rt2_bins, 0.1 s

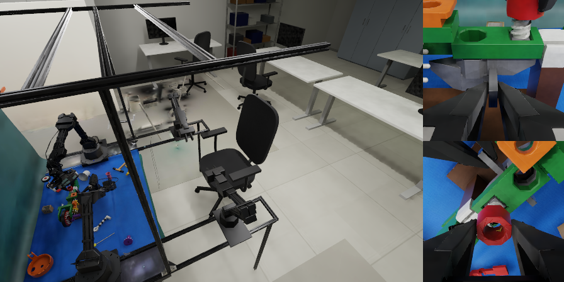R 116 -69 145, -1 -1 -100, 79 61 -1, 27. L 81 -41 74, 98 -12 -14, -12 -99 0, 6. Camera -346 1033 1182, -32 -70 -63, -91 42 0

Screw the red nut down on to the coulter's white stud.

0 128 128 128 128 128 128 255 128 128 128 128 128 128 255
